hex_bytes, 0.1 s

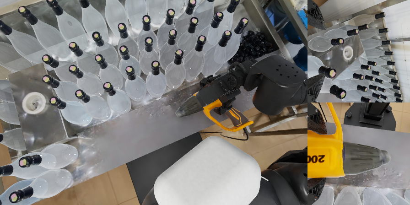R 212 764 162, -16 98 -8, -48 0 88, 87. L -498 520 -113, 12 58 81, 99 0 -14, 92. Camera 845, 0 98 20, 100 0 0

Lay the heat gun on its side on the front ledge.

84680C8217FB7F681D80C800800800800800800000
